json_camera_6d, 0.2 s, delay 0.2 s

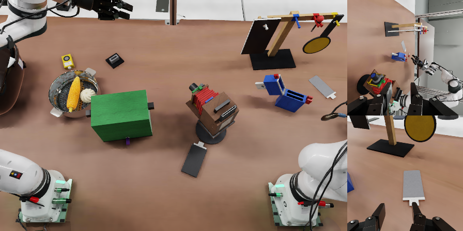R 851 -70 1143, -48 -38 79, 84 -48 27, 48. L -158 -358 827, 90 19 38, 43 -38 -82, 33. Camera 1105, 1 -42 -91
{"right": {"position": [0.851, -0.070, 1.143], "rotation": [-0.277, -0.793, -0.542, 0.835, -0.478, 0.273], "gripper": 0.048}, "left": {"position": [-0.158, -0.358, 0.827], "rotation": [0.010, -0.907, 0.421, 0.425, -0.377, -0.823], "gripper": 0.033}}

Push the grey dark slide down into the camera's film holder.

{"right": {"position": [0.873, -0.066, 1.193], "rotation": [-0.225, -0.721, -0.656, 0.849, -0.476, 0.231], "gripper": 0.048}, "left": {"position": [-0.158, -0.358, 0.827], "rotation": [0.010, -0.907, 0.420, 0.425, -0.377, -0.823], "gripper": 0.034}}
